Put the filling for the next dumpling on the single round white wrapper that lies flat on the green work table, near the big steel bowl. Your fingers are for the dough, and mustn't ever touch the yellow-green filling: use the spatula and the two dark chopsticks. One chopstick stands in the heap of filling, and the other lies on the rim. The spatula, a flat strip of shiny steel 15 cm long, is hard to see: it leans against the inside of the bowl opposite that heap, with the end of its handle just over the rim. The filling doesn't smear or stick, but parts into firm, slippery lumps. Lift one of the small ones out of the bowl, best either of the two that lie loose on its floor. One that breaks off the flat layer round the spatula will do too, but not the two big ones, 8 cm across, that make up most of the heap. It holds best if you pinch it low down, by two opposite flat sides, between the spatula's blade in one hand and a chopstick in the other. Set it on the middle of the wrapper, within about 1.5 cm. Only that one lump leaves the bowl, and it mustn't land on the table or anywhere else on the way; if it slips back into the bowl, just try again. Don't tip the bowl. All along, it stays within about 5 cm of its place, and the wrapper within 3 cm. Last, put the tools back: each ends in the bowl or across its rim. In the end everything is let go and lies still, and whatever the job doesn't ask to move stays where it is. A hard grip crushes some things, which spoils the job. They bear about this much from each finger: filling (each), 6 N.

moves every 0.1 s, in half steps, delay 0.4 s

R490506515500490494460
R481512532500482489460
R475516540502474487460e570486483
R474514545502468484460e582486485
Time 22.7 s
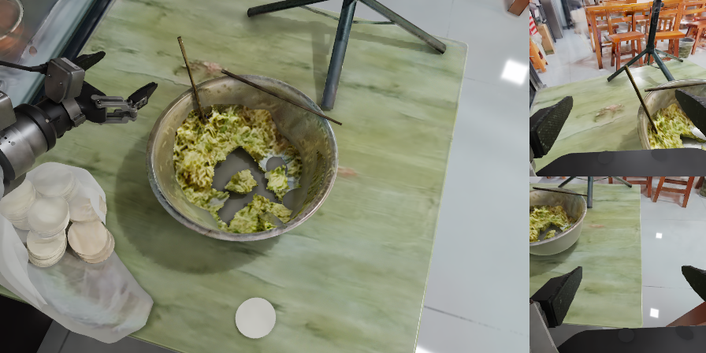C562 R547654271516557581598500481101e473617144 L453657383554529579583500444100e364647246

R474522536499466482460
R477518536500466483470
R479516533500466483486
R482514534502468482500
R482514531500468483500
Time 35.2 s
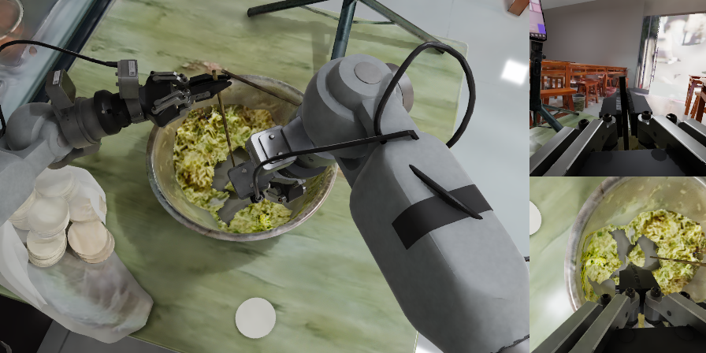C562 R499675338468592521455466583001e559603242 L491653373597483519517484403006e380650278

L500508497e503500500
L500496503e520502492
L500506494e493498504
L500496503e514502495
L500506494e491498505
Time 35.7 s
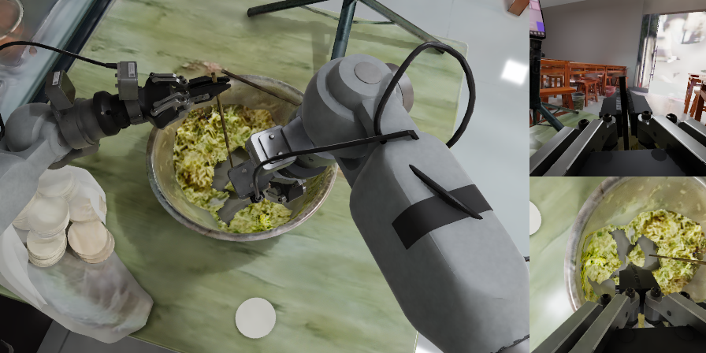C562 R499675338468592521455466583001e559603242 L491653373597483520517483403006e384651276

L500494503e513502496
L500506494e489498505
L500494503e513502496
L502506496e490498507
L498494504e511502497
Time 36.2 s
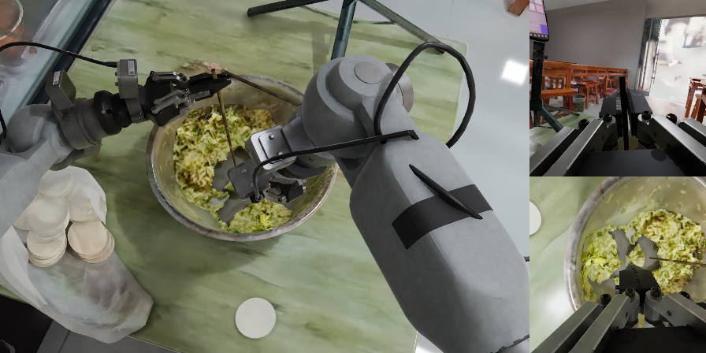C562 R499675338468592521455466583001e559603242 L491654373597483520517483403006e384651276

L499506496e489498505
L498494504e513502496
L502504496e490498507
L501494504e511502497
L500506494e490498507
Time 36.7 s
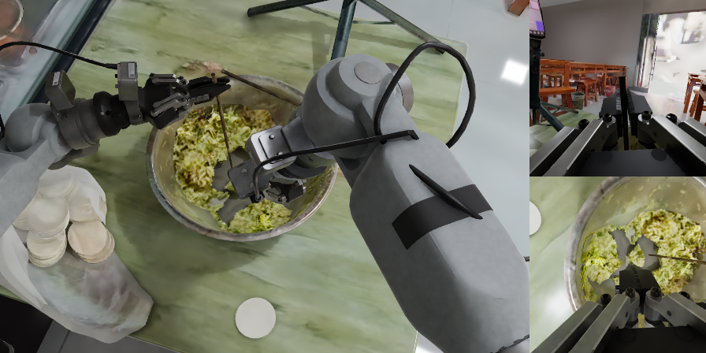C562 R499675338468592521455466583001e559603242 L491654372597484519516484403006e385651275

L498496504e513502496
L500506497e490498507
L501496504e511502497
L502506496e489498505
L498496504e513502496
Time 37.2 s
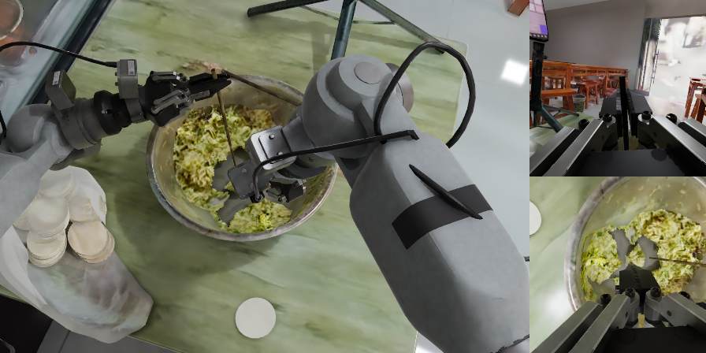C562 R499675338468592521455466583001e559603242 L491653372597483519517483403006e384651276

L499506496e489498505
L501494504e511502497
L500506494e489498505
L500494503e513502496
L500506497e489498505
